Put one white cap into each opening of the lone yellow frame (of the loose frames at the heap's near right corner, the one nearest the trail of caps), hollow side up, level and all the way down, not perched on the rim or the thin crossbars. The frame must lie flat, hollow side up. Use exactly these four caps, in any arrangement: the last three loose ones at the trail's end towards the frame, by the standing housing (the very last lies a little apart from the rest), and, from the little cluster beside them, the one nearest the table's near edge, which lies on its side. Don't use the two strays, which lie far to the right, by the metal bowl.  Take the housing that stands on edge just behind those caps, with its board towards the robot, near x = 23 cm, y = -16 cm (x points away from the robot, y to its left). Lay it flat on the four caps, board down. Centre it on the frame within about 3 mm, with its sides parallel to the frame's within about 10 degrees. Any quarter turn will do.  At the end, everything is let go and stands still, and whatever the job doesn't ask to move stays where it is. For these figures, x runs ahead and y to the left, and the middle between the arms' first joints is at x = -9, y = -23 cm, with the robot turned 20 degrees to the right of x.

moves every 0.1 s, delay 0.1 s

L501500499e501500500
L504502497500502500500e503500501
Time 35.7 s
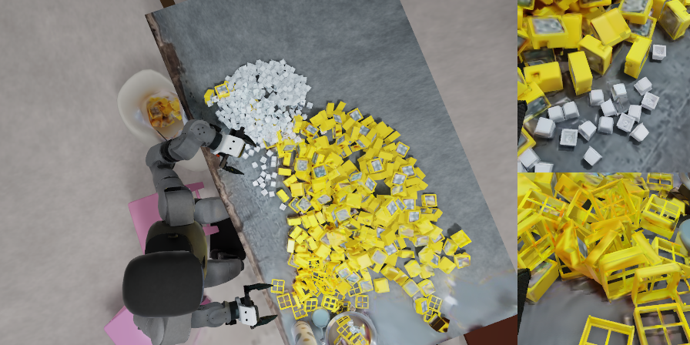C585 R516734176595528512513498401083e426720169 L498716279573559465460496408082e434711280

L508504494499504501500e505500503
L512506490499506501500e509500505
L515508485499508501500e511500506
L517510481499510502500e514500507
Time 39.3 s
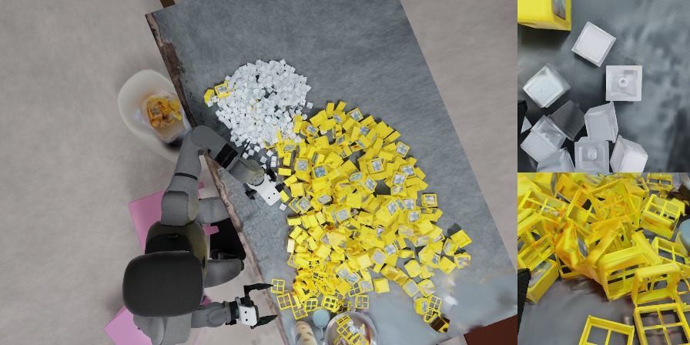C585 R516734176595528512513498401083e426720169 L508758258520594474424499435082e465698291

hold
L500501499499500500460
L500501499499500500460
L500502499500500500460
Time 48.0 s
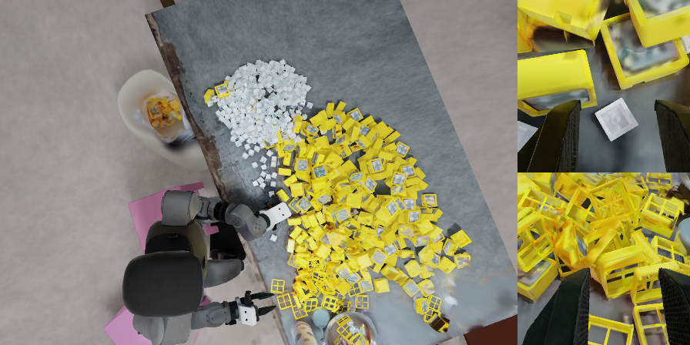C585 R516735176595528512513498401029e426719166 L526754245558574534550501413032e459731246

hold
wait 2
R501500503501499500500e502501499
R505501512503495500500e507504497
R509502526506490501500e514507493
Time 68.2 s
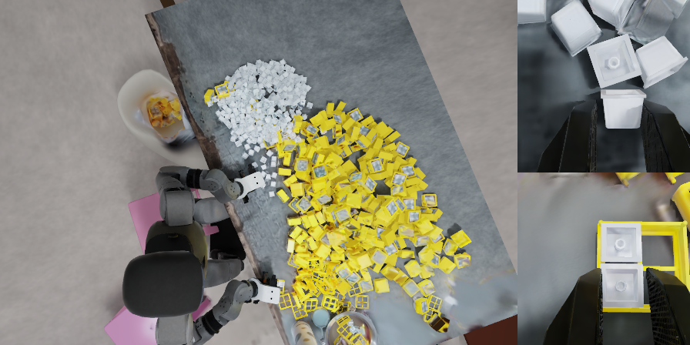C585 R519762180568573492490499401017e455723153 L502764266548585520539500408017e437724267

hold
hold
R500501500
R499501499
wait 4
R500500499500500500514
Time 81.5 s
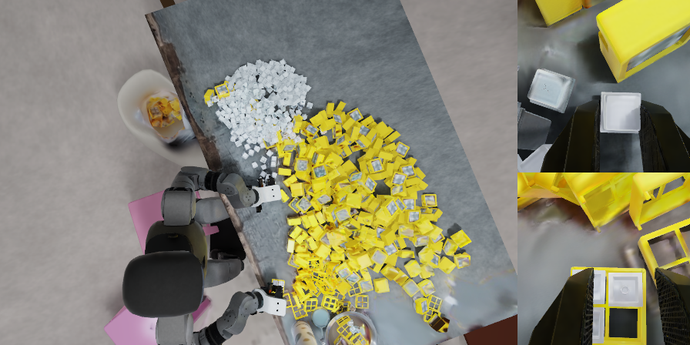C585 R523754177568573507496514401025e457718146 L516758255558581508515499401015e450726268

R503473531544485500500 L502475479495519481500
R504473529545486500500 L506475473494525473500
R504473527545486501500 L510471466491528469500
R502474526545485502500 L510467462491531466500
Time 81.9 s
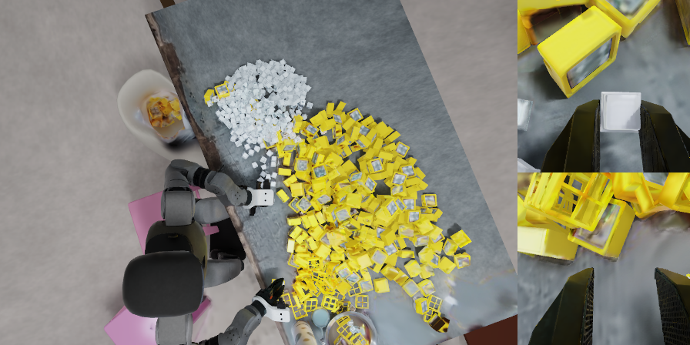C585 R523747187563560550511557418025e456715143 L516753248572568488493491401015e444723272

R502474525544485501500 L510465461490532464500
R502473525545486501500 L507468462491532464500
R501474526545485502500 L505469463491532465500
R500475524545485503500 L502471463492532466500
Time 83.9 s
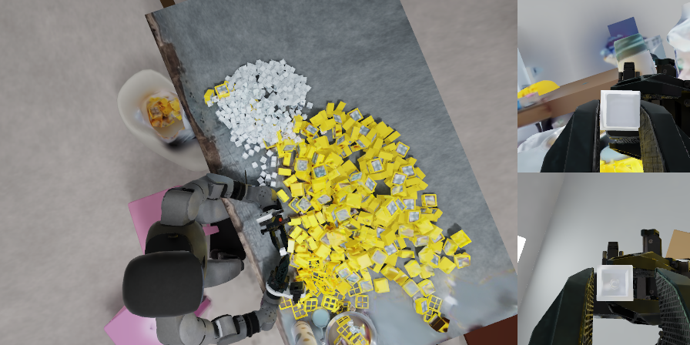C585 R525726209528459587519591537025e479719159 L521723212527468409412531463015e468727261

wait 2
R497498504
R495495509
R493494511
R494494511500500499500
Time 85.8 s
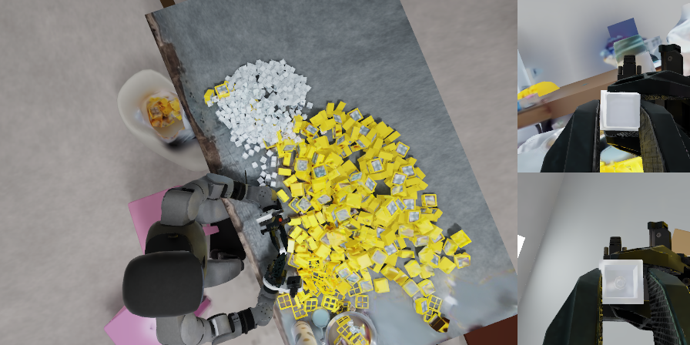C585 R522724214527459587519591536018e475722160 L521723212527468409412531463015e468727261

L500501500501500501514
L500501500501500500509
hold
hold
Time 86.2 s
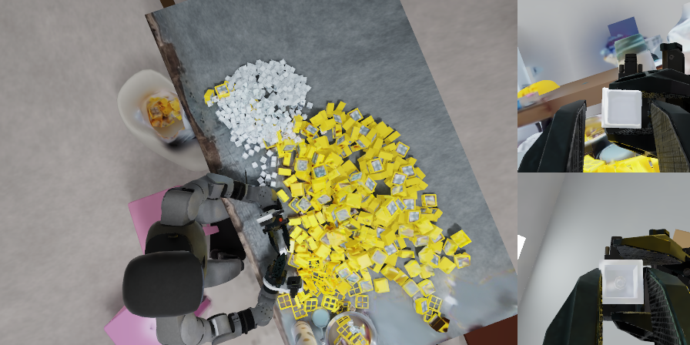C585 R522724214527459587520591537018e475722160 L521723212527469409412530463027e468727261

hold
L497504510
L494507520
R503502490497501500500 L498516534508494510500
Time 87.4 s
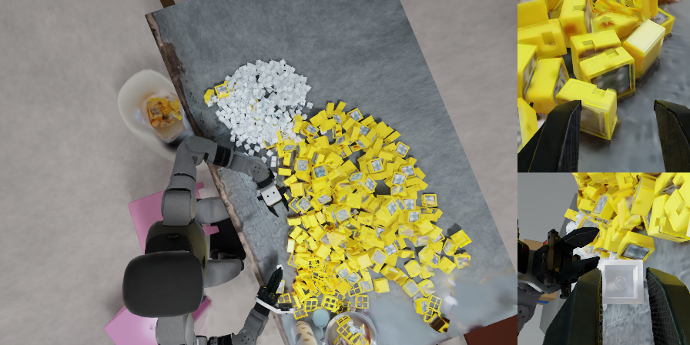C585 R521738198547520586519593467018e460718146 L523743240548544424414505449032e458710286

R501517471457516497500e479498497 L507524535524484525500
R500518470457516497500e484502502 L503520528517488519500
R500520469456516497500 L501515522513491514500
R497522467455516498500 L501507515507495507500
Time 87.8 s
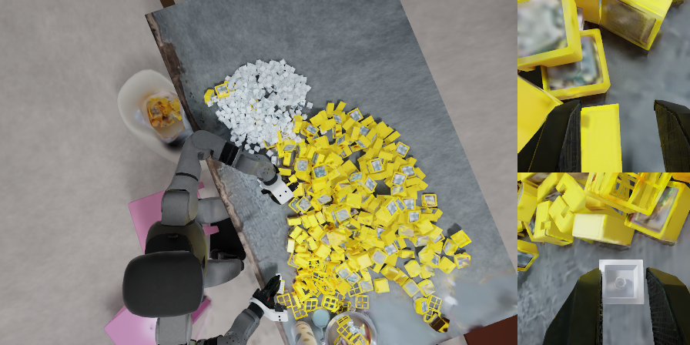C585 R520746188562560551510559420018e453717145 L525751250541575447422498437032e465704289

R496522468455517498500 L502502511504496503500
R495521470458515499500 L503500508502497500500
R495520473461514499500 L504498506
R497519481473509499500 L504497506
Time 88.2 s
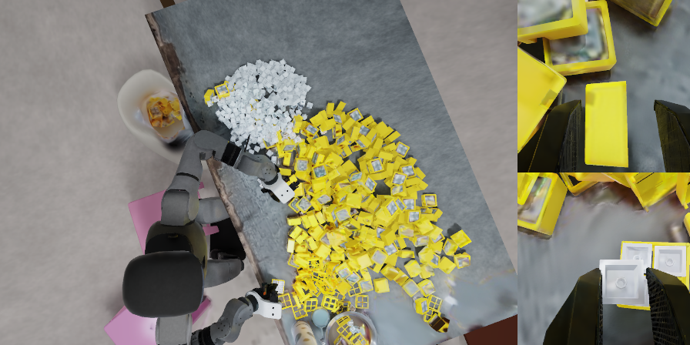C585 R519752179567573511496518402017e452720148 L525753251539577450423497436032e466704288

R497521488484505499500 L504497505
R499515491492503500500 L504497505
R499508494496502500500 L502498503
R499503497 L501499502
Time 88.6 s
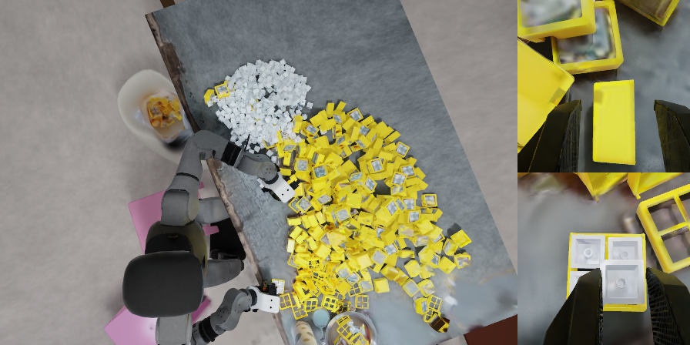C585 R518757176568573493490500400017e452722151 L525752252540577451424498435032e466703289

R499502498
R499502498
R499501498
R499501498
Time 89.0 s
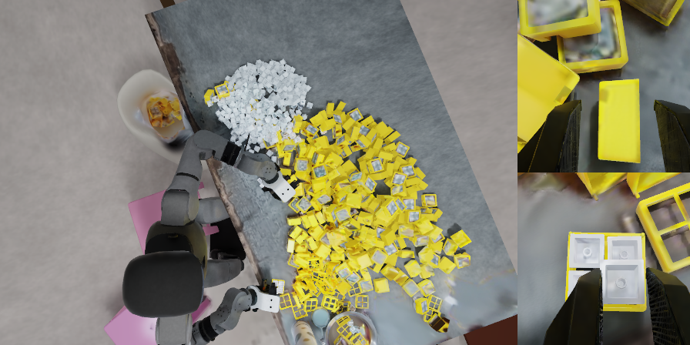C585 R518757176568573493490500401017e452722151 L526752253541577451424499435032e466703289

hold
hold
hold
R499502499 L500506499
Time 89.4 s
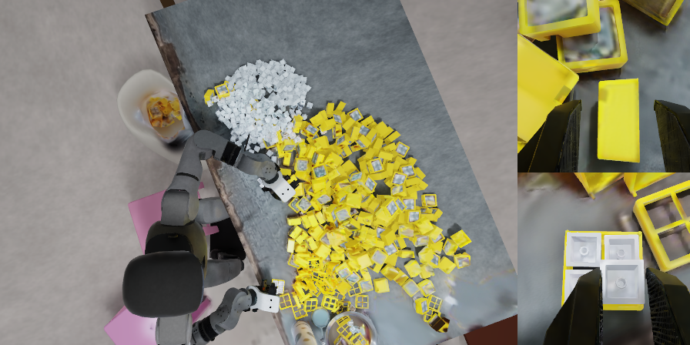C585 R518757175568573492490499401017e452722151 L526752253541577451424499435032e466704288

R499503499500501501500 L500513499500501500500
R499504499 L501517499500502500500
R499505500 L500517499
R500506501 L500512499
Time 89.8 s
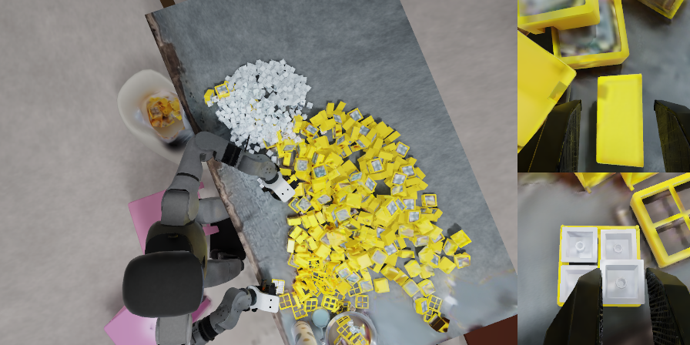C585 R518759175567573491489499401017e451722151 L525756253540578451424498435032e466705288

R501506501 L501507498
R501505501 L501504498
R501504501 L501502498
R501502500 L501501498
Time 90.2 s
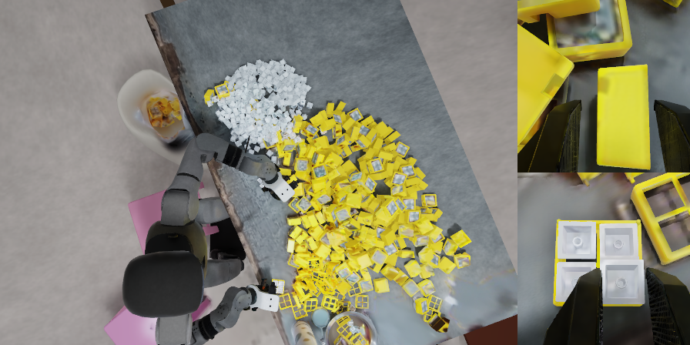C585 R518760175567574491488499401017e451722152 L525758253540578451424498435032e466706287

R501501500 L501500498
L501500497499501500482
L500500498499501500482
L500500499500501500489
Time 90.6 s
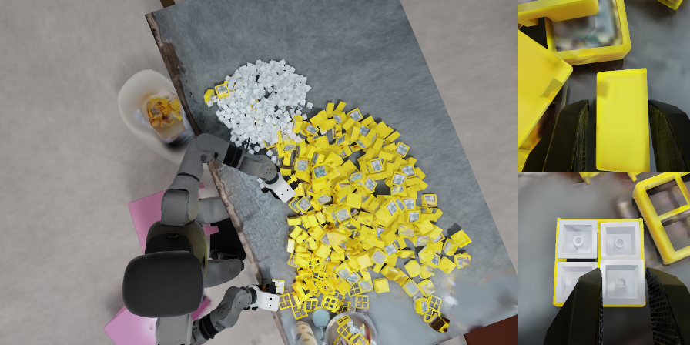C585 R518761175567574491488499401017e451723152 L526758252540577451424498436023e466707287

L500500500500501500494
L500501500500500500494
L500501500500500500494
L500500500500500500504
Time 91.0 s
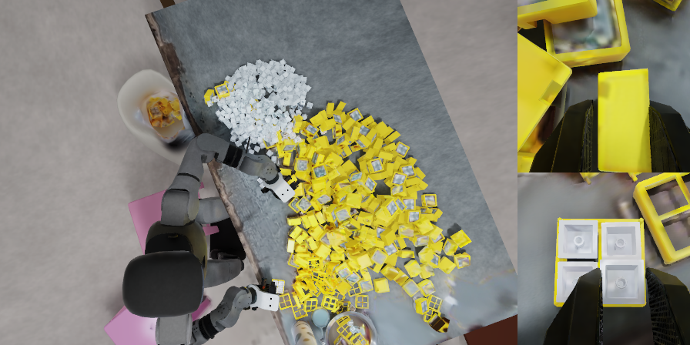C585 R518761175567574491489499401017e451723152 L526758252539577450423498436021e466707287

hold
hold
hold
R501500499
R502500499
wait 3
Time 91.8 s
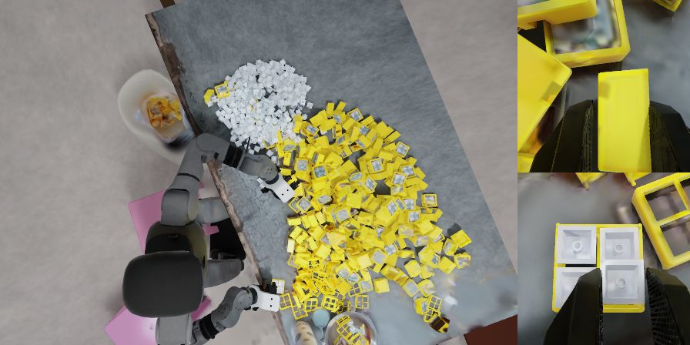C585 R518761175567573491489499401017e452723152 L526758252539577450423498436021e466707287

hold
R499500500501500500514
R499500500501500500507
hold
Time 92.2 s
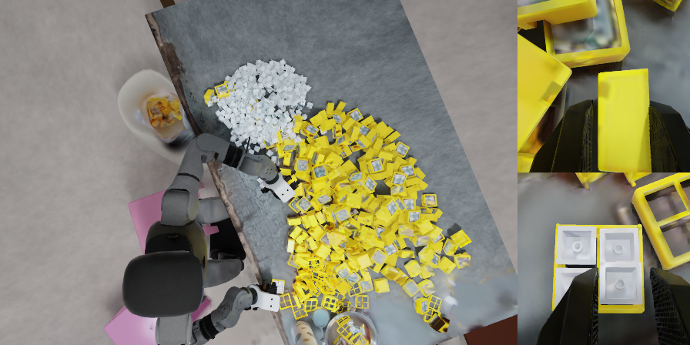C585 R518761175568573492489499401027e452723152 L526758252539577450423498436021e466707287

hold
hold
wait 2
R500489501499499500500
R499478501499498500500
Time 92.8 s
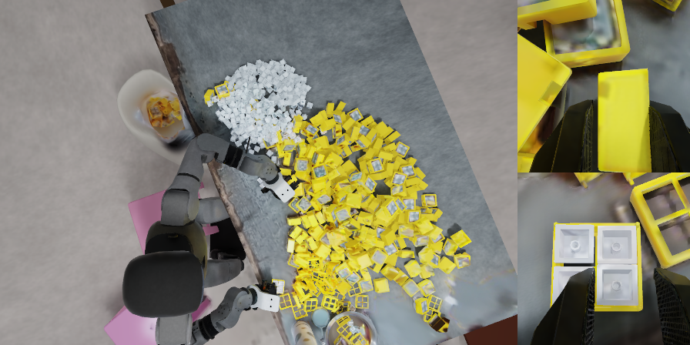C585 R518760175568573491488499401024e451722150 L526758252539577450423498436021e466707287

R487477509493483499500
R475481516488470498500
R469488519485464498500
R471492520486465497500
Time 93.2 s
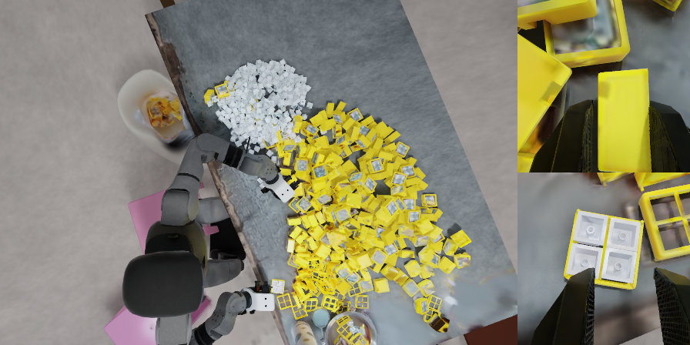C585 R513754177569572499510490401024e451718146 L526758252539577450423498436021e466707287

R479495516490474498500
R485497511492482498500
R492499506496491499500
R496500502498496500500
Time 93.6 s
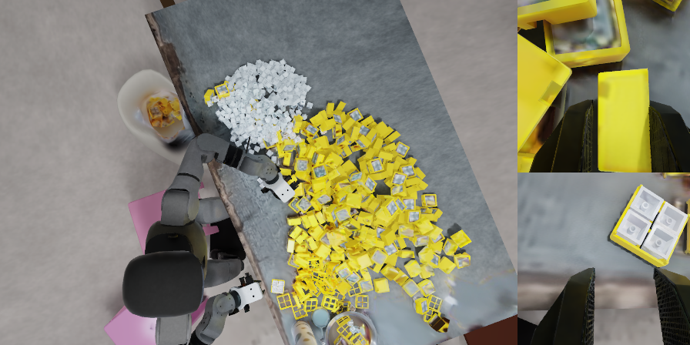C585 R506752182569571512538479410024e450712141 L526758252539577450423498436021e466707287

R498501500
R499502499
R499502499
R499501499
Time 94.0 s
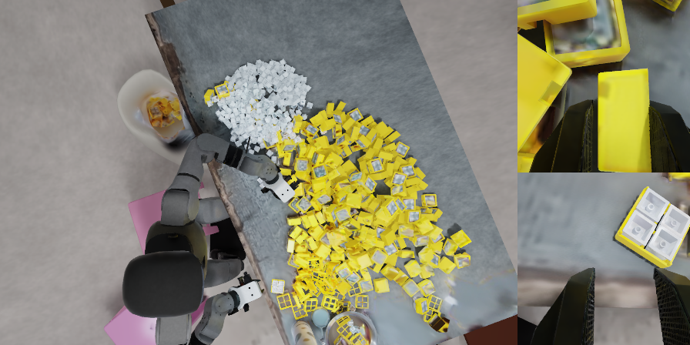C585 R506751182569571514540478411024e450712140 L526758252539577450423498436021e466707287

R499501498
R499501499
hold
hold
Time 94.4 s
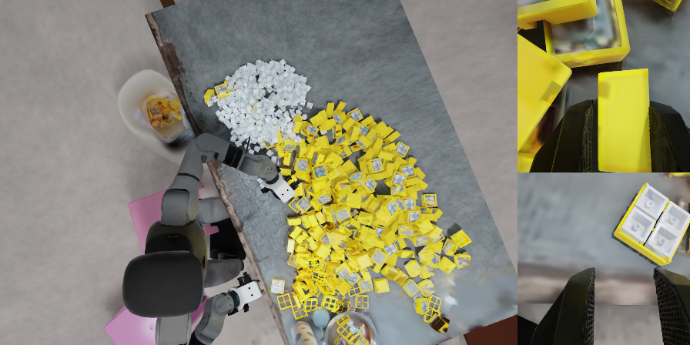C585 R506752182569571513540477411024e450712140 L526758252539577450423498436021e466707287

hold
hold
R504502503501493498528 L499495500
R507504505501487497528 L499490500
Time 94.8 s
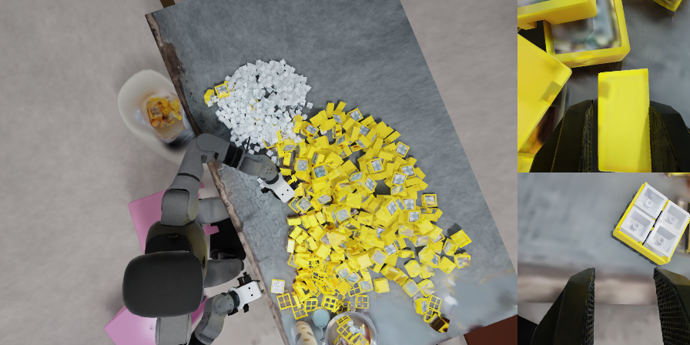C585 R505752183568571515542479412035e451710139 L526758252539577450423498436021e466706287

R514507509502473494516 L496477497501501498500
R519509514504463492500 L495468494501503497500
R521511515504457490500 L491474483504512487500
R520512517505455490500 L489486473506520478500
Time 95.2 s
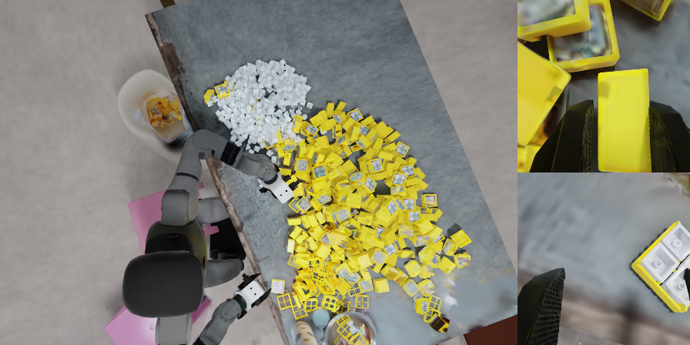C585 R511755187562565543570478432051e455707137 L524750251540577451421503439021e464703289

R517511516504453490500 L486494465509527470500
R514510515503453490500 L487494463511530466500
R505502516502453489500 L484494461512532465500
R499497514501454489500 L483496460512532465500
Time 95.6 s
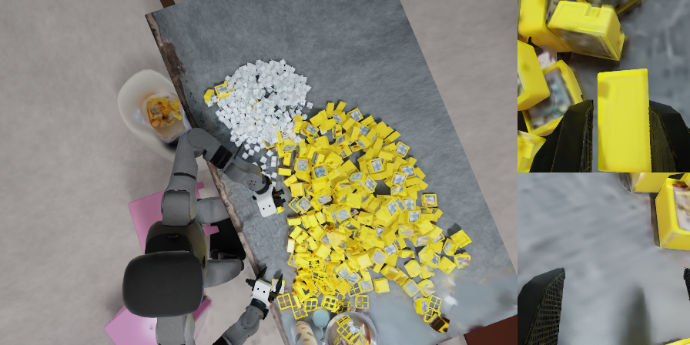C585 R517757194540556573592473471051e464708139 L520749242549569446413534465021e460703290

R490486514500455487500 L481497460512533466500
R486479516500456486500 L479499459512533466500
R482473517500456485500 L478499460512533467500
R482470520501455485500 L478499461511532467500
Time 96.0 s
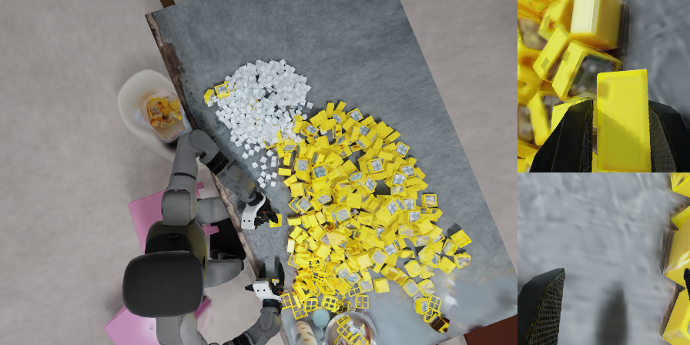C585 R513752200503552586588459522051e476710145 L515748229553556436429570503021e460705289

R484471517501459486500 L481499466511532467500
R486473515502462487500 L483501470512532467500
R491479511502473491500 L485502476513532468500
R495484508502481493500 L486503479513532468500
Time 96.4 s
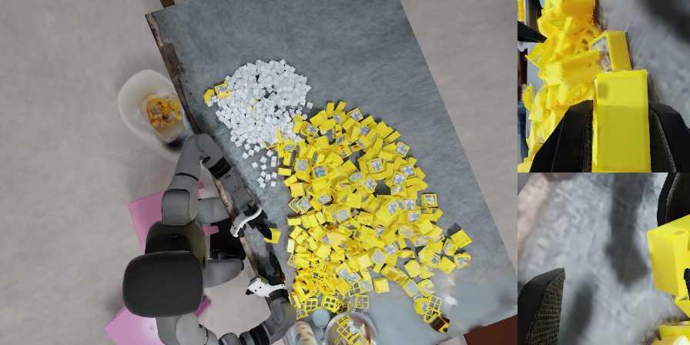C585 R507743207468553579559446560051e486708152 L511747219548545425470589534021e463707287

R500490502501492496500 L488503483512530471500
R503492502501497498500 L489504484510527473500
R505494500e505492499 L491504488507520481500
R506494501e506491499 L492503491505515487500
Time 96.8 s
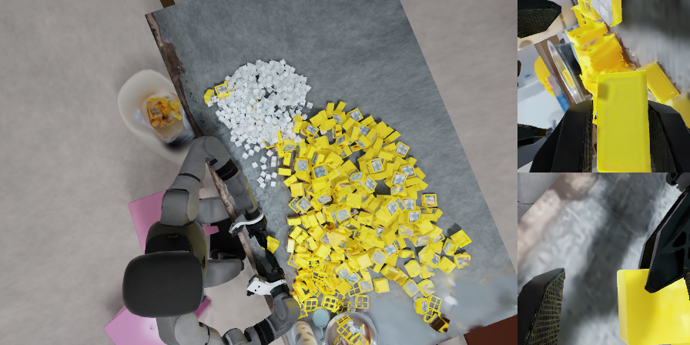C585 R505741208460554574550445567051e489707154 L509747213536541416517585549021e468708286

R506494501 L494502495503508494500
R505495501 L495501496501504498500
R505495500 L496500497
R504496500 L496499497
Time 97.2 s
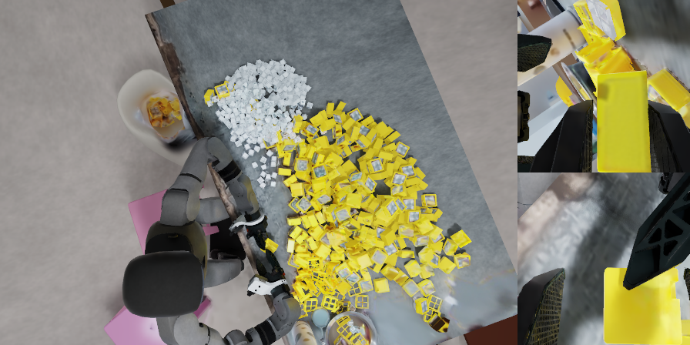C585 R506741209460554574550445567051e490706154 L508748212532542415529581551021e469708285

R503497500 L496499497
L496499497
L497499497
L498500498
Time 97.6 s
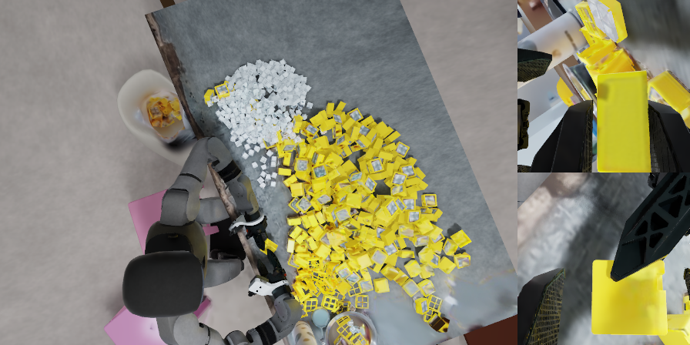C585 R506740209461554575550444566051e490705154 L508748212532542415529581550021e469708285

hold
hold
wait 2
R504506505
R508511511501500499500
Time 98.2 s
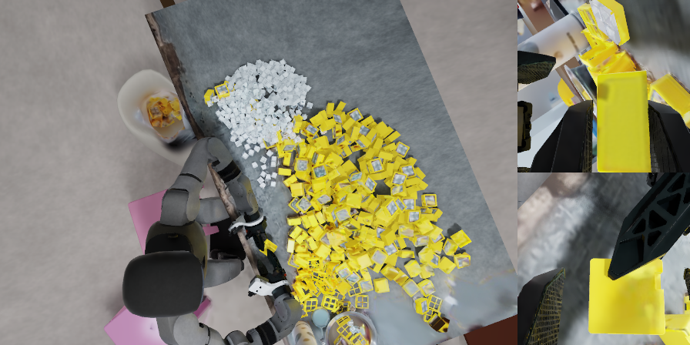C585 R507740209461554575550444566051e491706155 L507748211531541414529582550021e469708285

R509515511
R507517508
R505514503499500500500
R503510502
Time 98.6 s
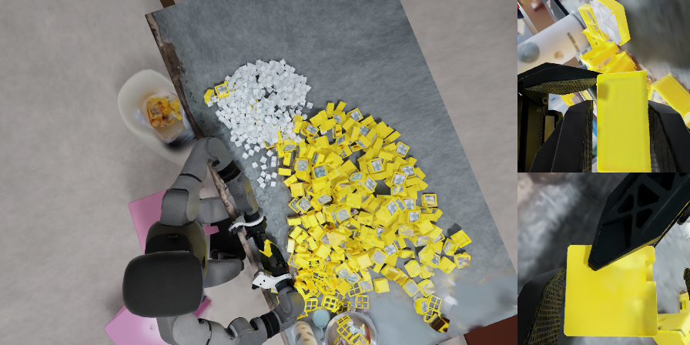C585 R509744213462552576549442565051e493708162 L507748211531541414529582550021e469708285

R501505500
hold
hold
hold
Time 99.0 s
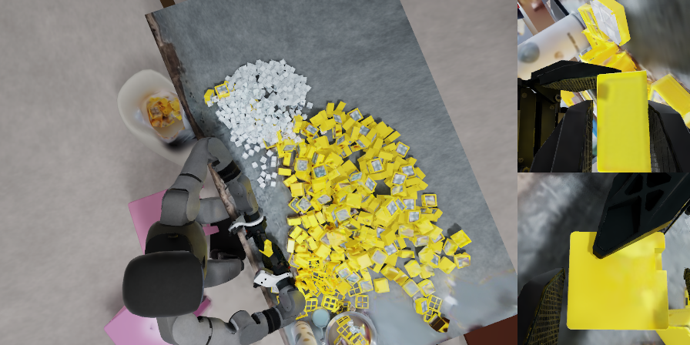C585 R510746213462553576550442565051e494708166 L507748211531541414529582550021e469708285

R499501500500500500483
R499501500500500500483
R499501500500500500490
R499500501501500500494
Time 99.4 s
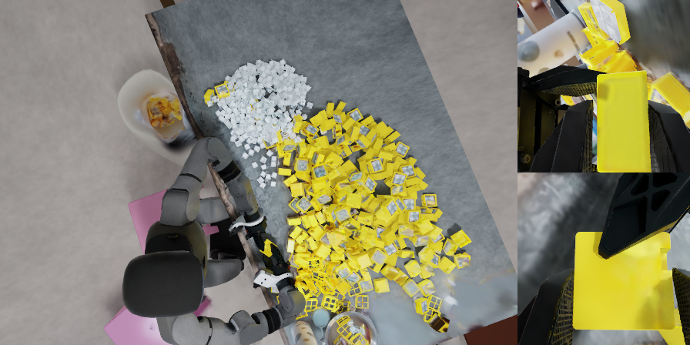C585 R510746213462553576550443565040e494708166 L507748211531541414529582550021e469708285

R499500501501500500494
R499500501500500500494
R499500501500500500504 L500500500500500500514
L500500500500500500512
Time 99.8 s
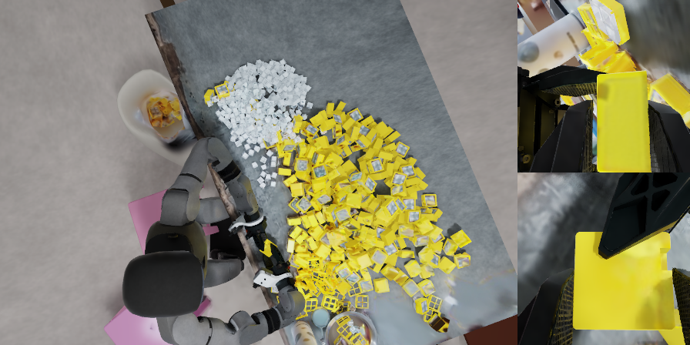C585 R510746213462552576550442564040e494708166 L507748211531541414529582550024e469708285

L500500500500500500508
R500502498
R500502498
hold
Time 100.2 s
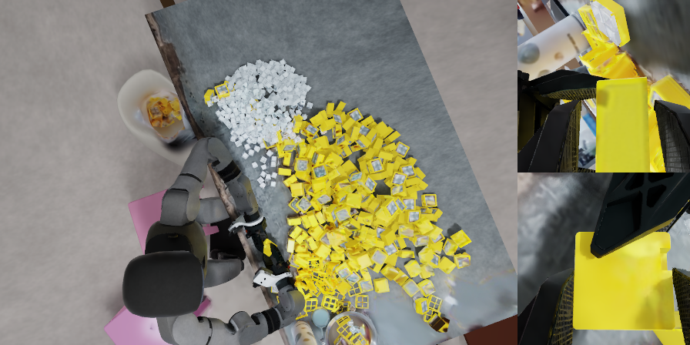C585 R510746213462553576550442565040e494708165 L507748211531541414529582550032e469708285

L497495510499500500520
L493490520499499500520
R500497491501501500500 L496491524493489510511
R501494482501503501500 L502492520487479518500
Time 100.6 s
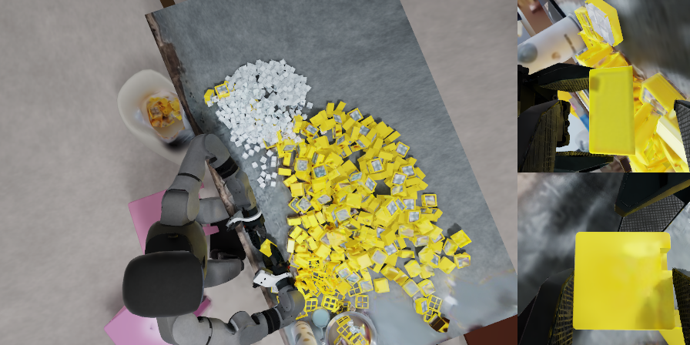C585 R510746212462553576550443565040e492708163 L505747217532542415525583550051e466705288

R501496481502515505500 L507497515483471525500
R501499486503526509500 L509499514483469526500
R500503490502534511500e466492447 L510501512482469527500
R502501496503537511500e465490456 L509503512482469527500
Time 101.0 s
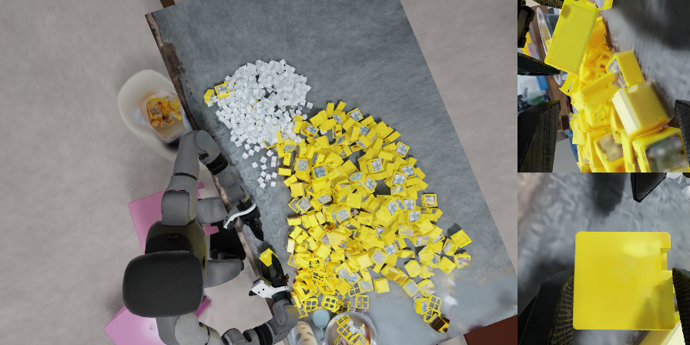C585 R510746205480548585571447547040e485707151 L506747222549538421481593533051e460704289

R502502494503539512500 L509504513482469528500
R502503495503540513500 L508504513483469528500
R505501493503541512500 L507504514482469529500
R507499492504542512500 L506504514482469528500
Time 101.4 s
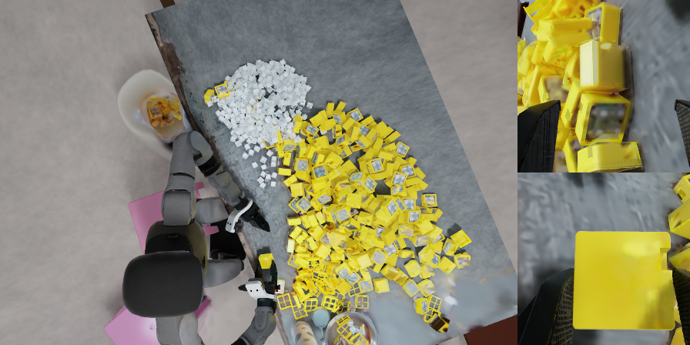C585 R510748202510546588590458512040e474704140 L508749226561541433448585504051e456705289

R505500490504541512500 L505503518482469529500
R505501489503541512500 L504502521482470528500
R504502488502541512500 L502500526482470528500
R502503487502541513500 L501499528481470528500
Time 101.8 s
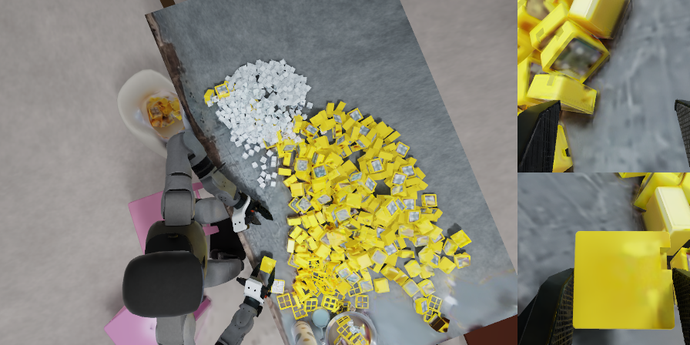C585 R511749198549548573587475458040e464702135 L510751234568553450427556459051e450705289

R501503486502541513500 L501497530481471528500
R500504486502541513500 L502497532481471528500
R498503487503540513500 L501497530482473525500
R497504486503540514500 L500497527483475523500
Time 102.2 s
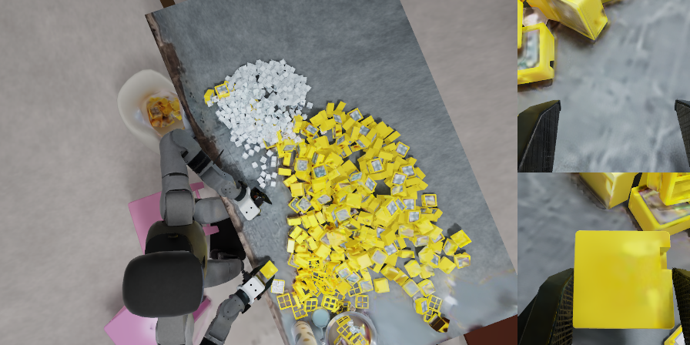C585 R512751194569554547563487423040e460705136 L509751243565564460433523429051e447703289

R497505485503540514500 L500497521488481517500
R496505485503540514500 L501497516492486513500
R495505485502537513500 L500499510496493507500
R495504486501533512500 L500500506499497503500
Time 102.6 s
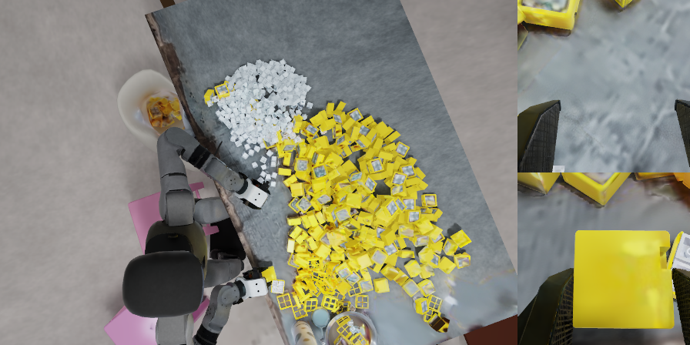C585 R512752190575565514520498402040e458714142 L509750249560571463448500414051e446701290

R496503488500524509500 L501500504
R497503490500517507500 L500500502e503494502
R498502493499509503500 L500500502e503494502
R498500497500504501500
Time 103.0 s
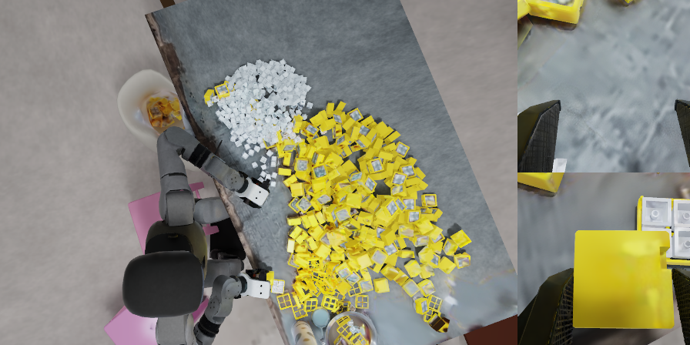C585 R511753187569572494493499400040e458720148 L509749250560572464449499414051e446700290

R499499498
hold
hold
hold
